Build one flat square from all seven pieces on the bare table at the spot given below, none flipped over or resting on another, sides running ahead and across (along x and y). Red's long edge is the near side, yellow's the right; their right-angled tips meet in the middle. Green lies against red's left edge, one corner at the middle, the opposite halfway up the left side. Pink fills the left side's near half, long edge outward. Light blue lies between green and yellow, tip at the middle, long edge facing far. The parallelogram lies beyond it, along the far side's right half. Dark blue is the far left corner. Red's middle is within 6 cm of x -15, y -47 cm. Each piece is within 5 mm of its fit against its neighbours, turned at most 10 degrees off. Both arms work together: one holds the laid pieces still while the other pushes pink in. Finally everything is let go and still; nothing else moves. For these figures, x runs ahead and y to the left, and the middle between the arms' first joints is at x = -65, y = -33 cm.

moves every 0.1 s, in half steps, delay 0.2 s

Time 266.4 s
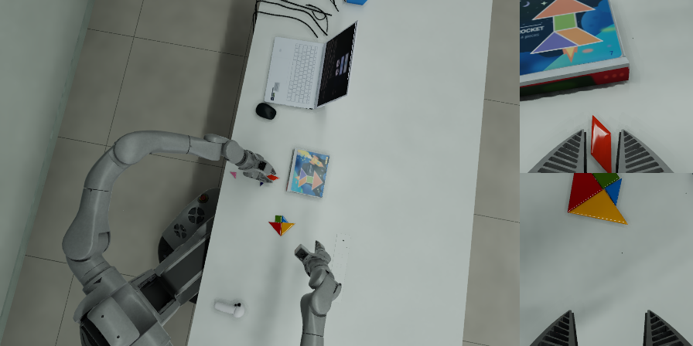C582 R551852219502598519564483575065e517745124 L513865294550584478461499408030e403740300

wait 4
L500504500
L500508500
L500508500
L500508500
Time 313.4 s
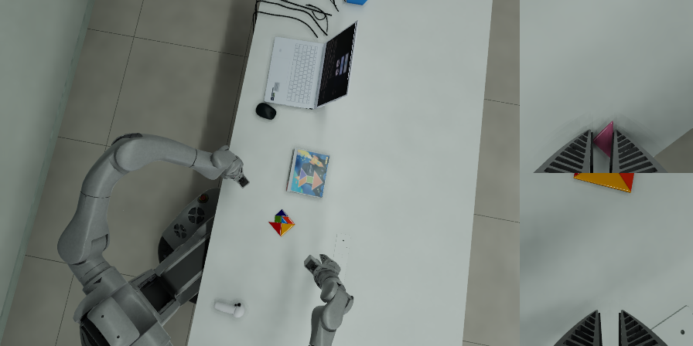C582 R559852209502598520563483576016e514750118 L471868298499600500423499436018e412722292

L530474466500534500500
L550482437500558500500
L563484422500574500500
L576486407500588500500
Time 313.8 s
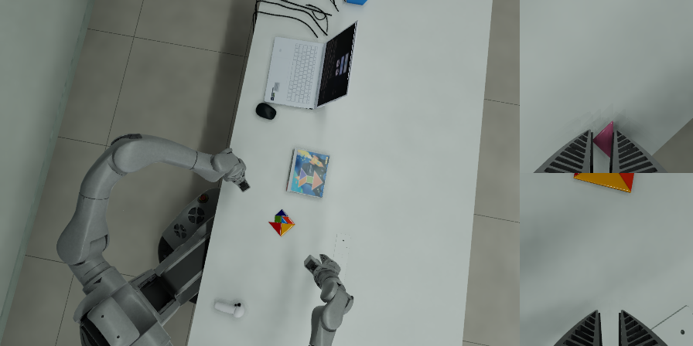C582 R559852209502598520563483576016e514750118 L476863291498600500411499455018e415718288

L581490401500594500500
L581498393500596502500
L577504395500594502500
L571510401500588502500
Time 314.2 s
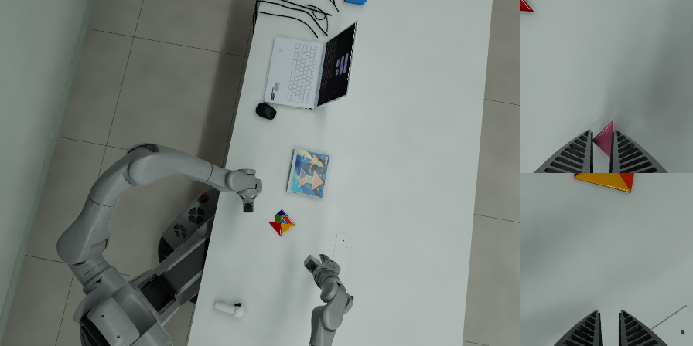C582 R559852209502598520563483576016e514750118 L490860275500600501400499509018e424718279

L564516408500584502500
L549518425500566502500
L534520440500550502500
L518526467502530502500
